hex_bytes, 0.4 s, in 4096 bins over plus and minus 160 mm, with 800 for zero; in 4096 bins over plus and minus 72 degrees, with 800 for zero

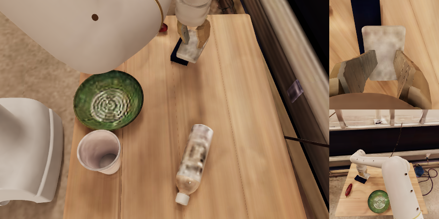R 87 593 531, 0 100 0, 90 0 -43, 55. Camera 685, 0 89 46, 100 0 0

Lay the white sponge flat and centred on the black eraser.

9566BE9857F67FC7D4EEB
